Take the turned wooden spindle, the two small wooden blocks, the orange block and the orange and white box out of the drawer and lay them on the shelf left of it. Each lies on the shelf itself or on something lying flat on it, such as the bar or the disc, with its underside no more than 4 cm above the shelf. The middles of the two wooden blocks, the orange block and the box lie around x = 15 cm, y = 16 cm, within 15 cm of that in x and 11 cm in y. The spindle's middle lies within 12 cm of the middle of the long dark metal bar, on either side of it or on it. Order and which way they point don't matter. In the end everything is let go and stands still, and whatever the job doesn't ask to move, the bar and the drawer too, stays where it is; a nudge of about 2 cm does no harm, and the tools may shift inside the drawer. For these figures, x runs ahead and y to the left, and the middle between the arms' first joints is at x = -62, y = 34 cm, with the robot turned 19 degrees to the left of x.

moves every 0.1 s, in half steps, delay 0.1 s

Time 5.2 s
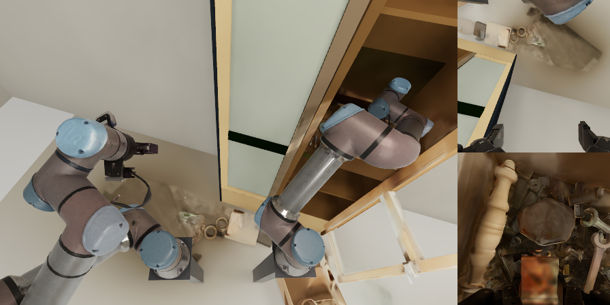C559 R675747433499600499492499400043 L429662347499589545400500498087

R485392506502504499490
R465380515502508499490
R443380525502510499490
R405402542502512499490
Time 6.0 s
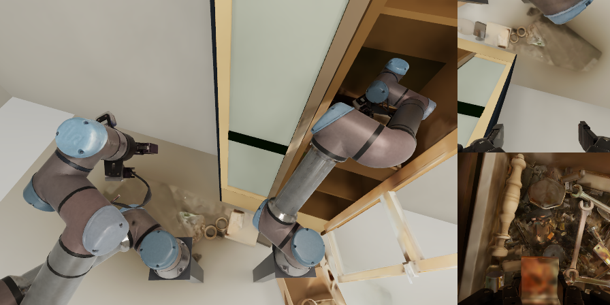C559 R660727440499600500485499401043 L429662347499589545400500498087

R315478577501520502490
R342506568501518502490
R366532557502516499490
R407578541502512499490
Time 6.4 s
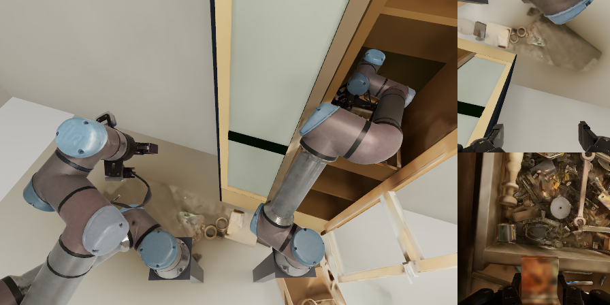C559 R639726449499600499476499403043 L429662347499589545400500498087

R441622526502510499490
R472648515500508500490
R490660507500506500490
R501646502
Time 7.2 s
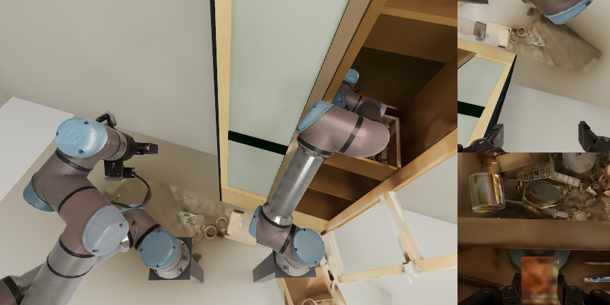C559 R630754453499600500471499404043 L429662347499589545400500498087

R502544499
R502528499501502502514
R500518500501502502513
R500510500501502502513
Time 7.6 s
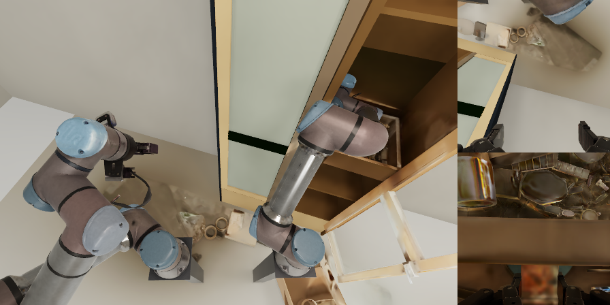C559 R630760452499600500471499404043 L429662347499589545400500498087

R501506502502500499513
R501502502502500499512
hold
hold
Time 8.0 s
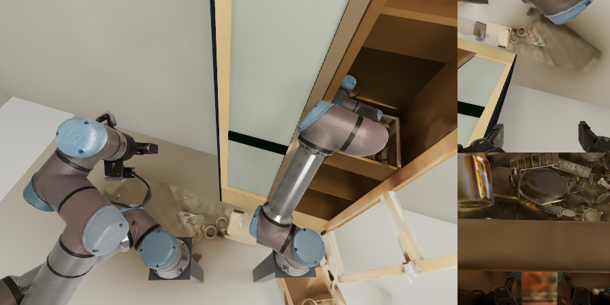C559 R631761452499600500470500405056 L429662347499589545400500498087

hold
hold
hold
hold
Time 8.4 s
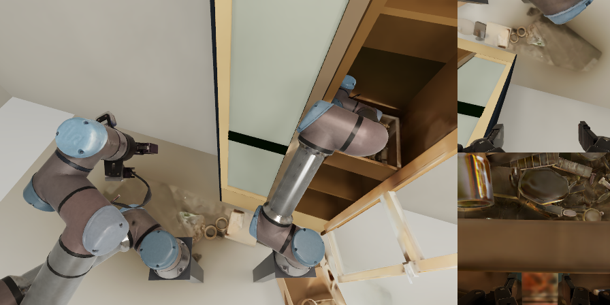C559 R631761452499600500470500405056 L429662347499589545400500498087

R500480500
R500462500
R494416501500508500490
R491374504500514500490
R493342503500528500479
R495324504500538500479
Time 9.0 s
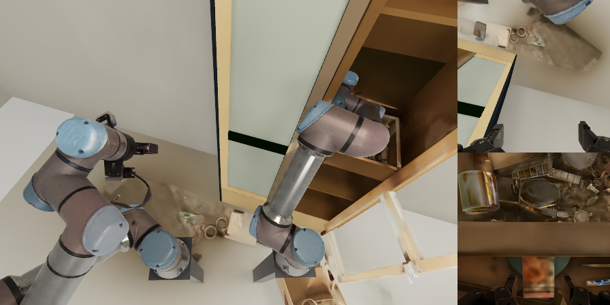C559 R630753452499600500468500405052 L429662347499589545400500498087

R530340498500564500482
R561362490500586500485
R609402480499614498493
R647436472499636498495
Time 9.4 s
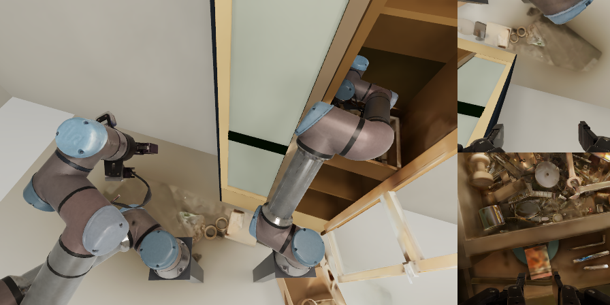C559 R633734452499600500446500416033 L429662347499589545400500498087

R663464468499642498500
R669484467497642499500
R642508470498626501500
R616522475498610501500
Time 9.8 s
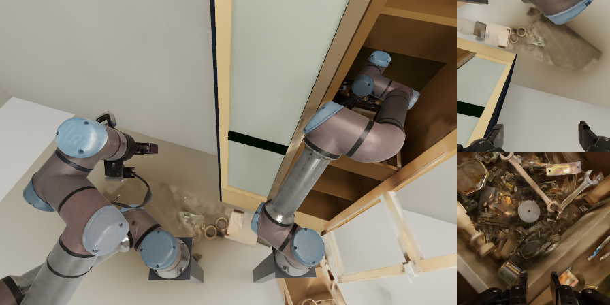C559 R651728449500600501409500458030 L429662347499589545400500498087

R580530482498584501500
R552532488500562500500
R530524493500538500500
R516516497500522500500
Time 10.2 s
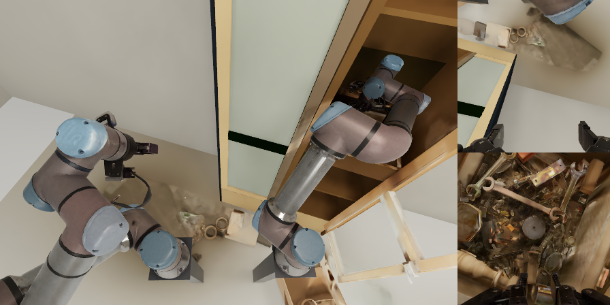C559 R662731447500600500400500495030 L429662347499589545400500498087

R508512499500512500500
R504508498500506500500
R502506499
R500504500
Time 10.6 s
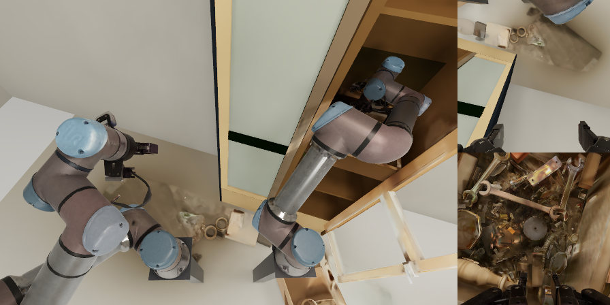C559 R664732446500600500400500502030 L429662347499589545400500498087

hold
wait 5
R500516500
R500534500504498500500
R502554499507498501500
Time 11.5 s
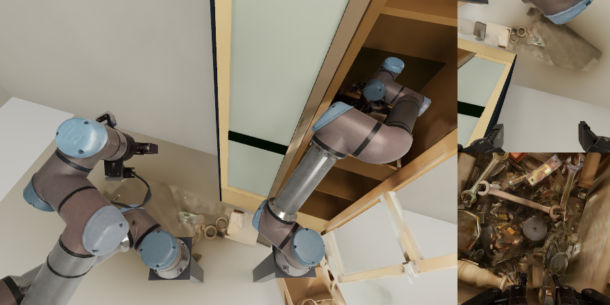C559 R664733446500600500400500503030 L429662347499589545400500498087

R502568499511498500500
R502566499509498500500
R502562499506498499500
R500550500
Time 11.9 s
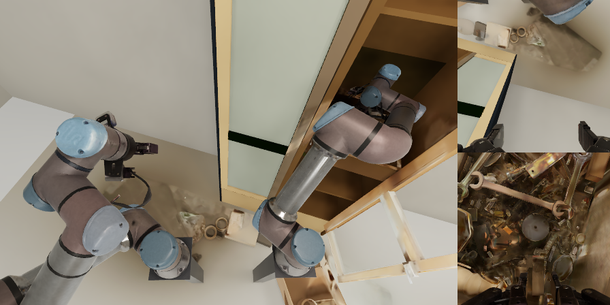C559 R664740446500600504400500502030 L429662347499589545400500498087

R500542500
R500528500
R500516500
R502508499500500500470
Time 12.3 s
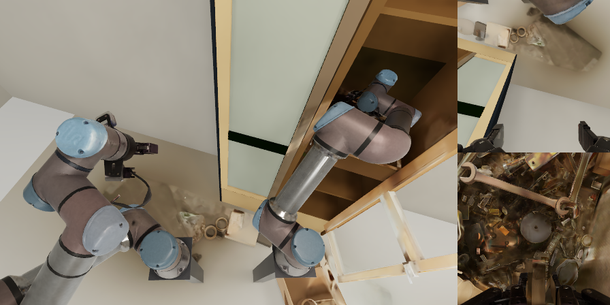C559 R664745446500600505400500502030 L429662347499589545400500498087

R502504499500500500470
R502502499500500500470
hold
R500500500500500500482
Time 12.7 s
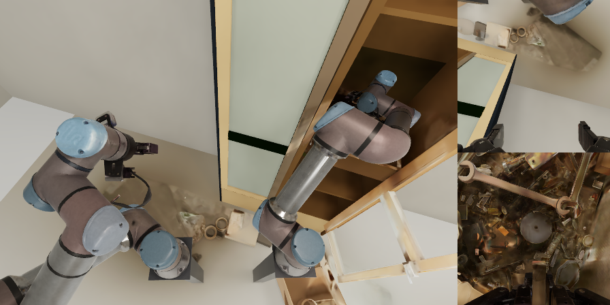C559 R664746446500600505400500501017 L429662347499589545400500498087

R500500500500500500484
R500500500500500500484
R499482498500500500484
R498464496
R497426488500488500490
R495390485502478499490
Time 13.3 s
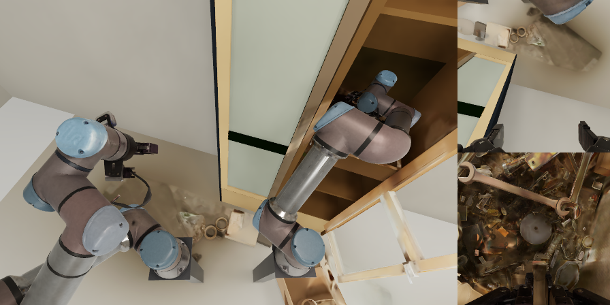C559 R664745446500600504400500501016 L429662347499589545400500498087

R483376490502460499490
R471374498502444499490
R439398529502418499490
R410420559502398499490
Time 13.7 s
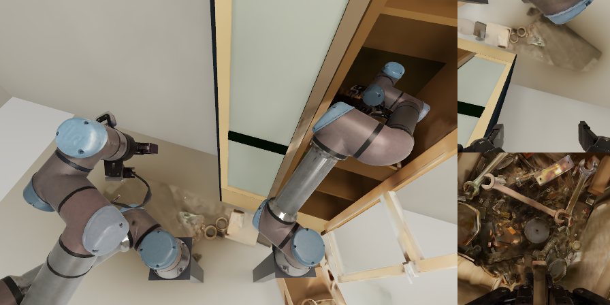C559 R662733445499600505401499487016 L429662347499589545400500498087

R382442589502376499490
R362458609502362499490
R364492608500362500490
R374520601500366500490
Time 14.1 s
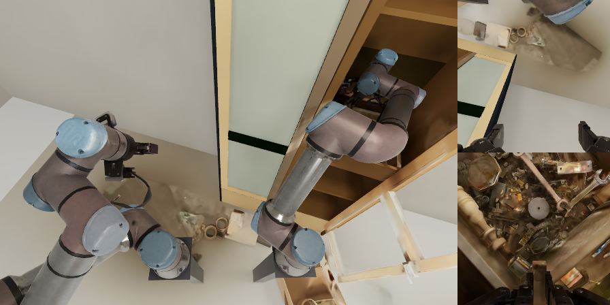C559 R650725454497600504418500442016 L429662347499589545400500498087

R405570577500382500490
R435612555500394500490
R464642533500412500490
R484658518500426500490
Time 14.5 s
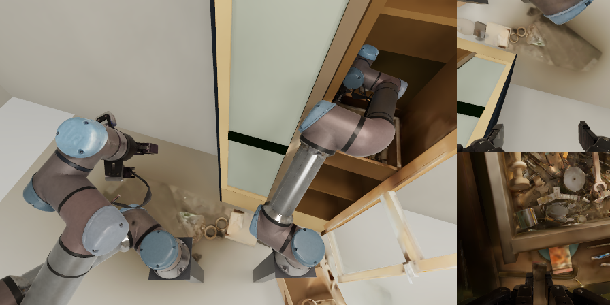C559 R637732464495600502457500410016 L429662347499589545400500498087

R496650506500442500490
R501636502500452500490
R502608499500466500490
R502586499500478500490
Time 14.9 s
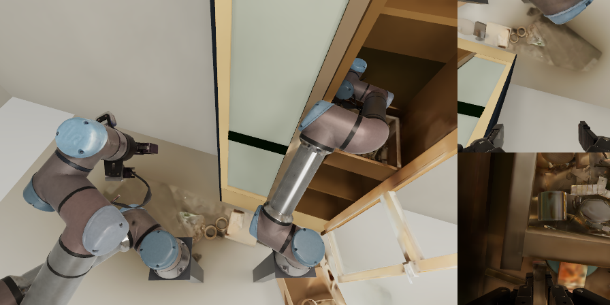C559 R636750465494600501483500401016 L429662347499589545400500498087

R502564499500488500490
R502546499500494500490
R502530499500496500514
R500518500500498500510
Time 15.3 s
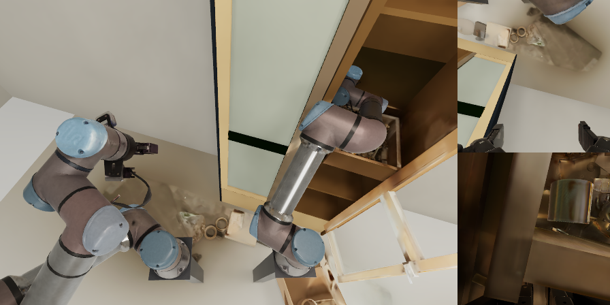C559 R636758465494600500490500400016 L429662347499589545400500498087

R500510500500498500510
R500506500500500500510
R500502500500500500507
hold
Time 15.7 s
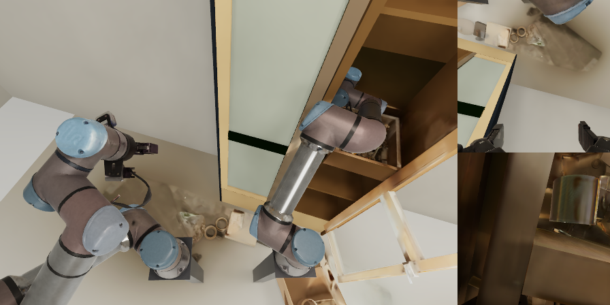C559 R636760465494600500491500400026 L429662347499589545400500498087

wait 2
R498484501
R498466501
R498426501498500501500
R501386502497502499500
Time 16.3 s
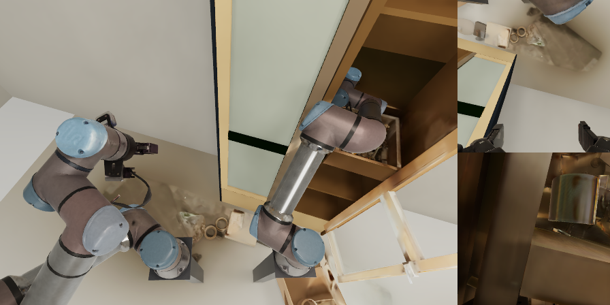C559 R636760465494600500491499400026 L429662347499589545400500498087

R503350497494502501500
R504328489492504501500
R510336463487506501500
R516350438484508503500
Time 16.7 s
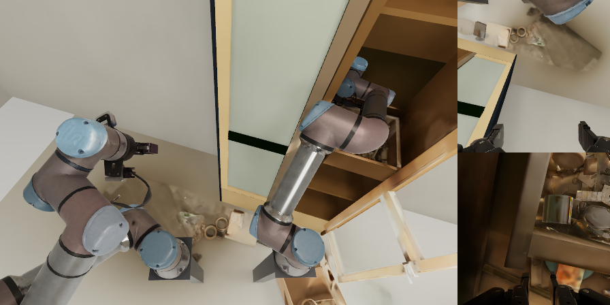C559 R637745465493600498490497401026 L429662347499589545400500498087

R527390392477512503500
R534422354471514504500
R540452323467514506500
R544472302466516506500
